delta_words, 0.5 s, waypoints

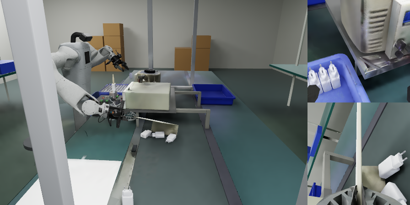R -91 455 1087, 94 29 18, -20 90 -38, 4. L -257 344 1949, 71 60 -37, -46 -1 -89, 82. Camera 624, 0 32 95, 100 1 0

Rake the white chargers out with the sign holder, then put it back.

R left 37 up 25 away 33 tipnear 6 cw 26 tipleft 6 close 4
